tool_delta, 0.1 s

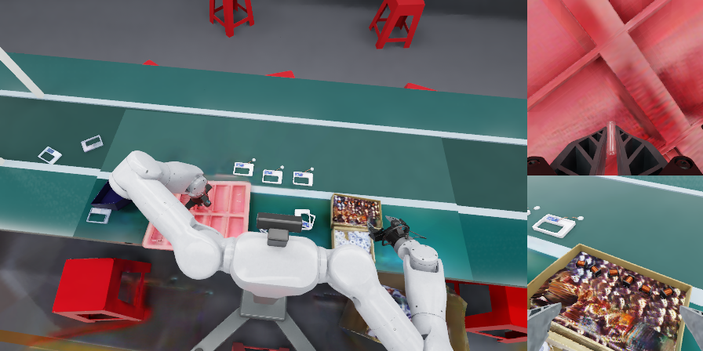R 479 1087 359, -21 59 78, 96 -1 27, 82. L -263 1238 485, -1 100 1, -65 0 -76, 5. Camera 1266, 2 89 46, 100 -2 0

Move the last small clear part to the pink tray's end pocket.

L503500481500500500495
